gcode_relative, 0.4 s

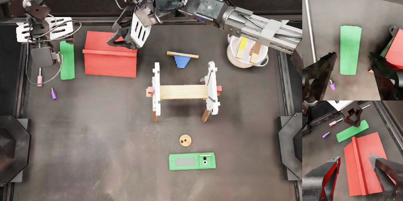R 305 108 150, -2 84 -54, 93 -18 -32, 49. L 319 284 66, -1 -1 -100, 17 -98 1, 57. Camera 4 -1 705, 20 1 -98, -1 -100 -1

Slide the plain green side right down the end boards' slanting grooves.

T1 G91 G1 X0.0 Y0.0 Z-0.3 A0.0 B0.0 C0.0 S49.9
T2 G91 G1 X9.7 Y2.5 Z-3.8 A0.7 B-0.5 C-2.5 S58.0
